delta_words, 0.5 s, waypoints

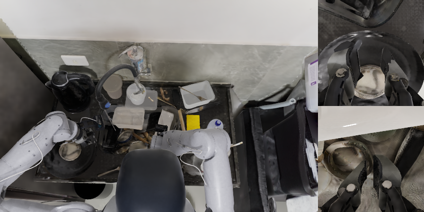R 11 1265 310, -2 98 18, 99 5 -16, 8. L -324 1039 300, 23 97 9, 38 -1 -93, 24. Camera 1173, 0 91 42, 100 0 0

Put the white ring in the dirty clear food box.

R right 23 up 132 away 21 tipaway 2 ccw 4 tipright 3 close 8 L right 0 tipaway 0 open 1
